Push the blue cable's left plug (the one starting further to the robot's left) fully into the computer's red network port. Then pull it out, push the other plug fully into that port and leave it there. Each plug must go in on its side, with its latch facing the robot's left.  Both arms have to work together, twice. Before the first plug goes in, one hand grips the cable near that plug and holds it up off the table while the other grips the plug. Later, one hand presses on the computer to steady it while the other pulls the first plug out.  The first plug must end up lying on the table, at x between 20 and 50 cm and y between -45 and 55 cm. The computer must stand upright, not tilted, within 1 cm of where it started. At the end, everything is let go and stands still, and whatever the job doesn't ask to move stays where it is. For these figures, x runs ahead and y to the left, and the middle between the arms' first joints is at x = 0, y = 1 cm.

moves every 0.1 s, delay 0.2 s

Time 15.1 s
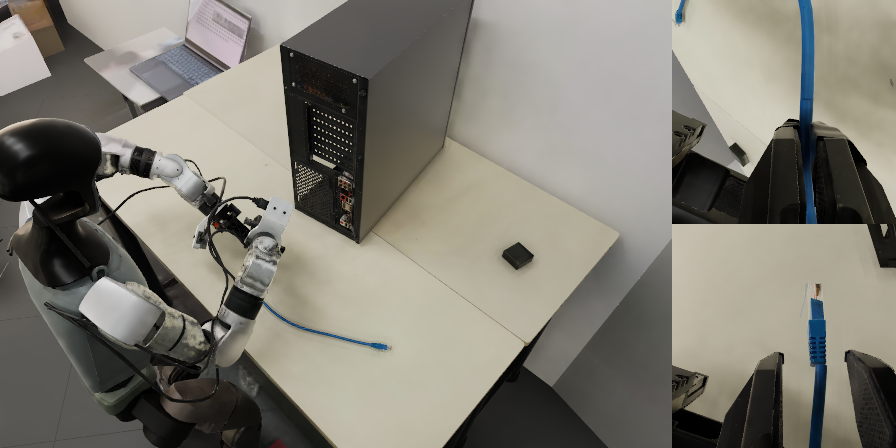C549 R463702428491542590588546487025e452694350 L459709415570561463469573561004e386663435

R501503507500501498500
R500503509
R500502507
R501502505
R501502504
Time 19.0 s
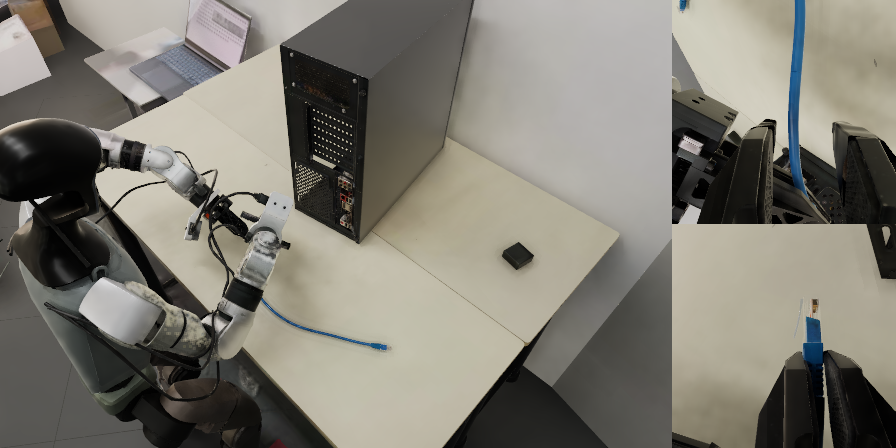C549 R465704432495545589589542484006e453692354 L454704419573558464466576555023e380660436

R530491492491512492495 L503484506479489497500
R532491491490513492495 L510486508479488497500
R533491490489513492495 L518489510479488497495
R533492489489513492495 L521491513479487497495
R534493489489513492495 L523491514479486497494
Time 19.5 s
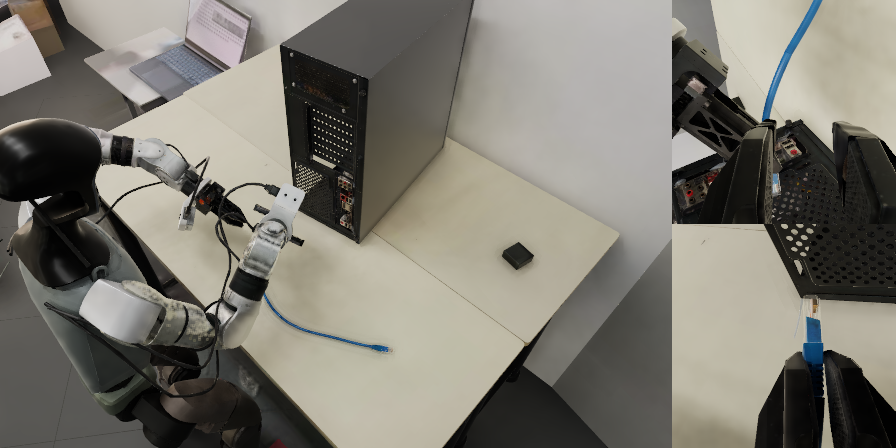C549 R477699429516554582590527465006e456688358 L455698422581545462463589526022e377660436

R536495488488514491495 L522491515478486497500
R534496490489513492495 L522491515479486497495
R531497492490512493495 L523492516479486498500
R526498496492509495495e511486502 L523492515479486497495
R522499499494507496495e511486501 L523492516479486497500
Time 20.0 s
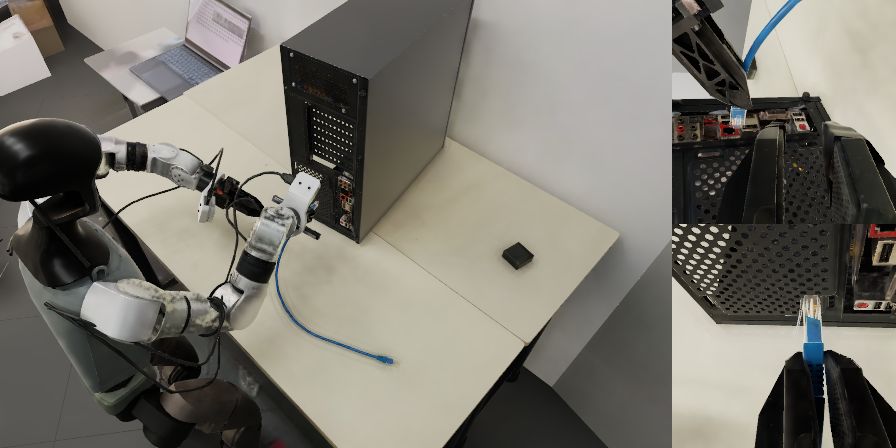C549 R490695426536562570585510448006e459683362 L465695427589531467464593492013e383665435

R512501504497503498495 L522492517479486497500
R505502508 L523492517479486498500
R505501506 L521493517480486498500
R505500504 L518493515482487498500
R503500502 L513495513486490498500
